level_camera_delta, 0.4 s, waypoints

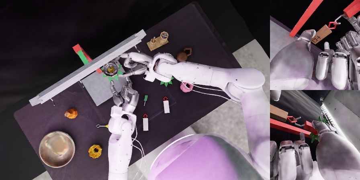R -73 806 147, -85 0 -53, 52 -19 -83, 36, tips -52 -72 197, -50 -118 197, -27 -77 97, -7 -80 91, 11 -88 81. L -79 884 118, -53 -18 83, 84 0 54, 42, tips -51 71 195, -51 122 196, -27 77 97, -6 80 92, 12 87 83. Camera 1045, 0 100 8, 100 0 0

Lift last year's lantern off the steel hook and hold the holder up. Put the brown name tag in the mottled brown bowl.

R482490490499501499501 L488506520500501500499i500500500
